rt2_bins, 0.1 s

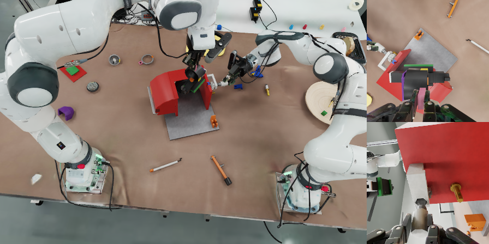R 430 -138 169, -75 66 5, -7 0 -100, 24. L 288 29 444, 4 4 -100, -85 52 -1, 10. Camera -283 28 1110, 44 3 -90, 9 -100 1

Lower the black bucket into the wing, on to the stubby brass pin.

0 128 128 128 128 128 128 254 126 127 122 128 129 124 254
